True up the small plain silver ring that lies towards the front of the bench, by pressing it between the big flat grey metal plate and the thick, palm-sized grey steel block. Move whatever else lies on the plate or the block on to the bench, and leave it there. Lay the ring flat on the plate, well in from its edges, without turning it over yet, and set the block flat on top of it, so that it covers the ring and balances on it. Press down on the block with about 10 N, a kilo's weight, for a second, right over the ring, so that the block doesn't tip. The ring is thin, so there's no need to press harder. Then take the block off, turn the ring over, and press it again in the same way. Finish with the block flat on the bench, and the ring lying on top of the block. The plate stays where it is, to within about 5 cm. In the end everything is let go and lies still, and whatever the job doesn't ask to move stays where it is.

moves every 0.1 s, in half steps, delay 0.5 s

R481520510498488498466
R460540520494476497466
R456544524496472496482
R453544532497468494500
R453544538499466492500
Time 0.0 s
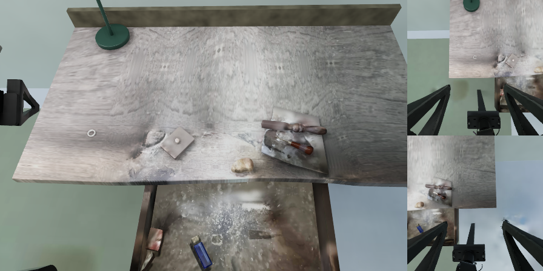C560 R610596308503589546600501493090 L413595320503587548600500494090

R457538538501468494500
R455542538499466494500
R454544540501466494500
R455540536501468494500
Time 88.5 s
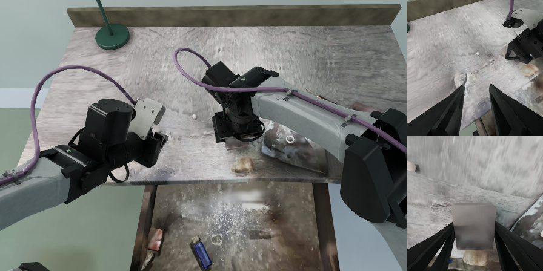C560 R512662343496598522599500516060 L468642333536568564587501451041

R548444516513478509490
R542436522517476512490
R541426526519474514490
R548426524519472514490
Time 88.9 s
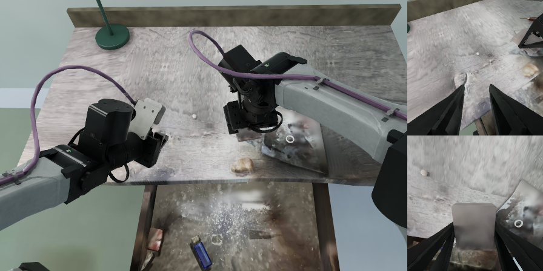C560 R521652343494597525598501520060 L468642333536568564587501451041

R552440523519470512490
R559458527519472510490
R533458527519476512490
R505476530519482512490
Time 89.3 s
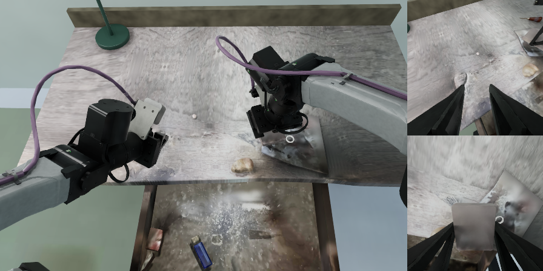C560 R535656341496598519596498527060 L468642333536568564587501451041

R483486534521486514490
R473476533522488516490
R473478531520490516490
R473480533517492514490
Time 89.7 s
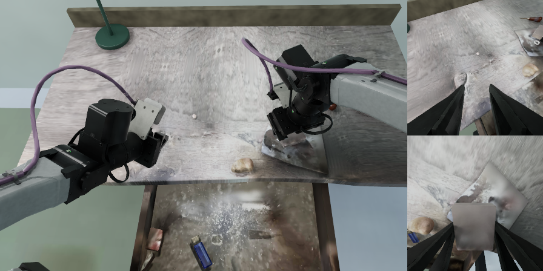C560 R545656340495598518594499535060 L468642333536568564587501451041

R475486530515492513490
R478492524513494511490
R484496518509496509490
R487500511505496508490
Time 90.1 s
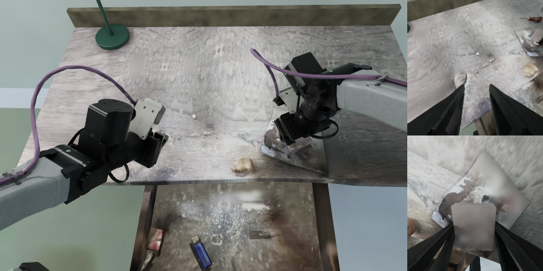C560 R550662341495598518592498539060 L468642333536568564587501451041

R489498511505496506490
R489496511505498506490
R489494509505498506490
R491496509503498506490
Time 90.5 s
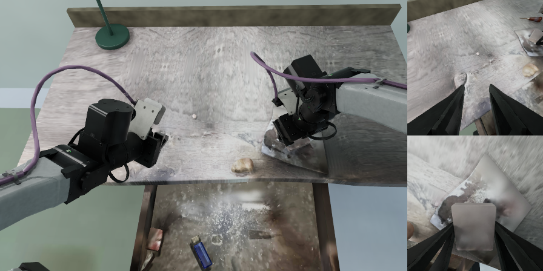C560 R550663341493598520592498540060 L468642333536568564587501451041

R492500505500498504490
R492500505
R492500505
R492500505
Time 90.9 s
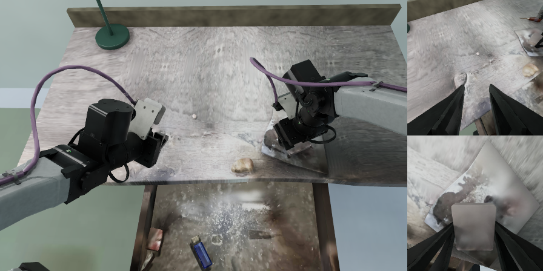C560 R550666340494598518592498540060 L468642333536568564587501451041

R492500505
R492500505
R492500505
R494500505
R494500505
R494500505
R494500505
R494500505
R494500505
R496500504
R496500504
R496500502
R496500502
R498500502
R496500502
R496500502
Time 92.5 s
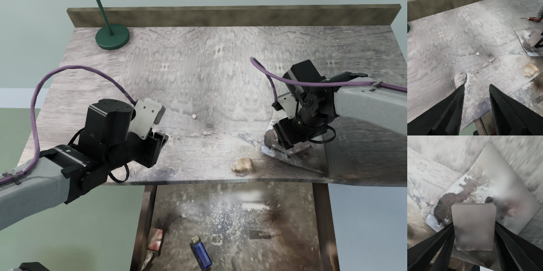C560 R550666340493598518592499540060 L468642333536568564587501451041

R496500502
R498500502
hold
R498500502500500500522
R498500502500500500522
R498500502500500500520
hold
R504496498
R504496498
R505458493502500498500
R505420491502500500500
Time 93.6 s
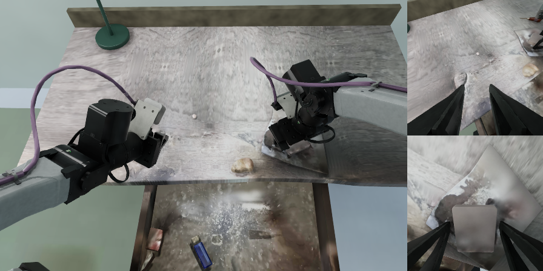C560 R549666341492598519591500540080 L468642333536568564587501451041

R507398489498500498500
R505380489494500497500
R505422491489500493500
R508474483483500492500
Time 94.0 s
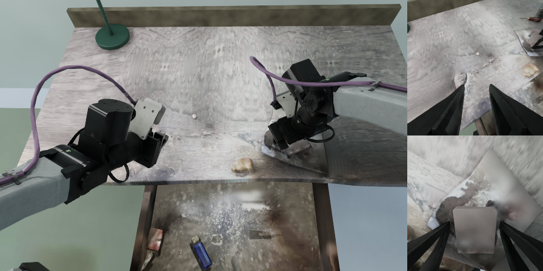C560 R549666341491598519591500540081 L468642333536568564587501451041

R514520475479500488500
R514544473479500490460
R512542477483500492460
R508526481491500495460
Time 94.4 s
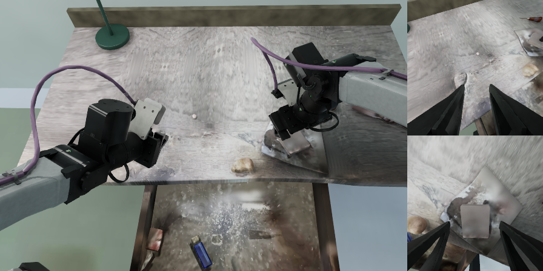C560 R548657343492598519591500540081 L468642333536568564587501451041

R509520485494500497460
R507524485496500496467
R507528485496500496490
R509530485494500497500
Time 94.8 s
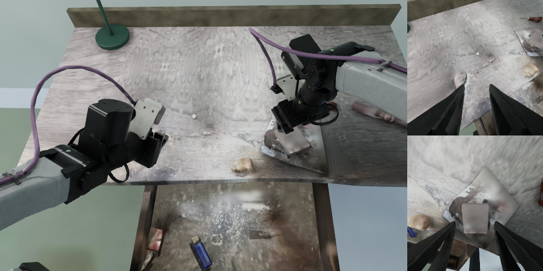C560 R548655343494599514591500540052 L468642333536568564587501451041

R507524487496500496500
R507520487496500496500
R507518487496500496500
R507516485494500497500
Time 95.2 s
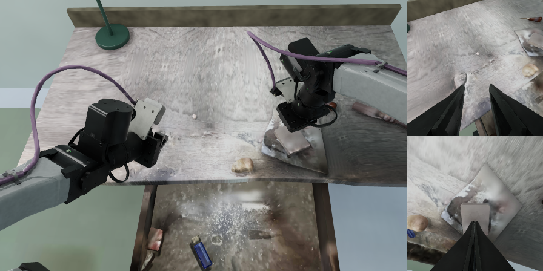C560 R548656343494599513591500540000 L468642333536568564587501451041

R509516485494500497500
R509516485494500497500
R509514485494500497500
R509514485494500497500
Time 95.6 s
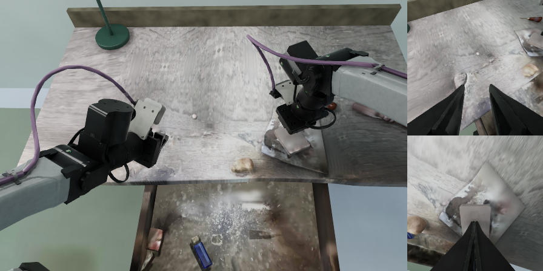C560 R548658343494599513591500540000 L468642333536568564587501451041

R509514485494500497500
R509514485494500497500
R509514485494500497500
R507512485496500496500
R507510487
R503504494
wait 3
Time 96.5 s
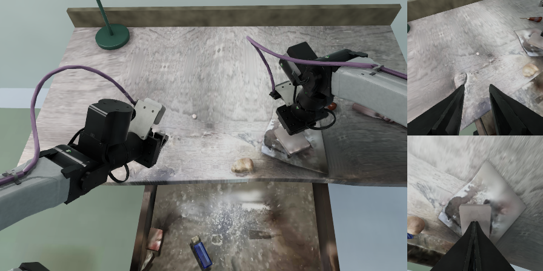C560 R548659342495599512591500541000 L468642333536568564587501451041

R502508500
R502518500
R505530493496500496500
R507538487492500497500
R514550475485500493500
R518562460479500490500
R519562462479500490500
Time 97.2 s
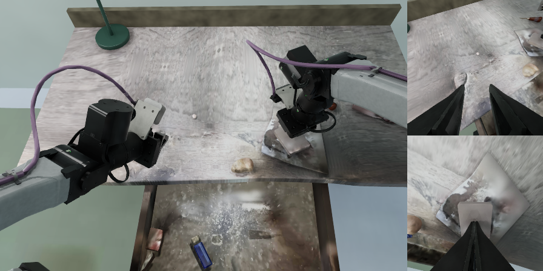C560 R549660341495599511591500541000 L468642333536568564587501451041

R519560462481500490500
R519560462481500490500
R519560462481500490500
R519560462481500490500
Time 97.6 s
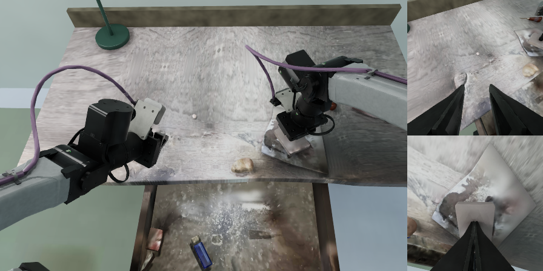C560 R549663340496600509591500541000 L468642333536568564587501451041

R519560462481500490500
R519560462481500490500
R519560462481500490500
R519560462481500490500
R519560462481500490500
R519560462481500490500
R519560462481500490500
R519560462481500490500
R519560462481500490500
R514544475487500493500
R507528487494500497500
R502510498500500500500
R497494510506500501500
R495464513508500503500
R496434516513500505500
R501424506517500506540
R504416496521500508540
R505426493519500508540
R502444500515500507540
R499464508513500505540
R499476506508500503524
R501488506508500503508
R499496508508500503500
